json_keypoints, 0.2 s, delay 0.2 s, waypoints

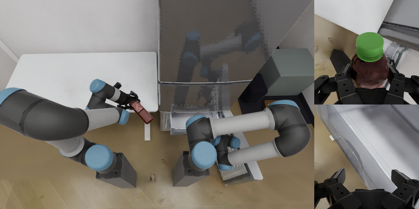R 281 -416 255, 55 38 -74, 77 -58 27, 84. L 345 107 598, 5 -59 -80, 44 -71 55, 60. Camera -191 -20 1560, 49 -1 -87, -2 -100 0
{"right": {"points": [215.0, -461.8, 343.7, 241.1, -385.9, 240.3, 321.3, -446.2, 269.0]}, "left": {"points": [339.6, 178.4, 694.7, 362.8, 78.9, 620.2, 328.1, 135.4, 576.3]}}

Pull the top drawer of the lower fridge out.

{"right": {"points": [194.5, -471.2, 348.8, 210.5, -392.0, 245.9, 295.9, -447.5, 269.5]}, "left": {"points": [333.7, 177.9, 694.3, 347.0, 91.6, 609.7, 329.4, 119.1, 588.0]}}
